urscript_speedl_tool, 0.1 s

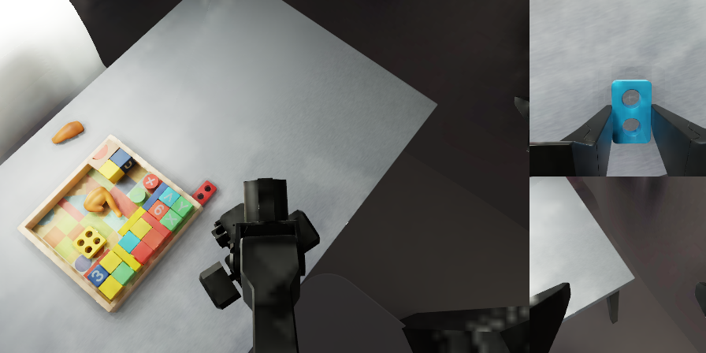R 371 447 279, -25 65 72, 94 -2 34, 86. L -14 687 104, -11 98 17, 83 0 55, 24. Camera 733, 0 94 34, 100 0 0

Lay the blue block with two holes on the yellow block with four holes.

speedl(in_tool([0.000, 0.000, 0.000, 0.00, 0.00, 0.00]), a=5) # right
rq_move(0) # right
speedl(in_tool([0.127, -0.060, 0.004, 0.03, -0.01, -0.15]), a=5) # left
rq_move(201) # left
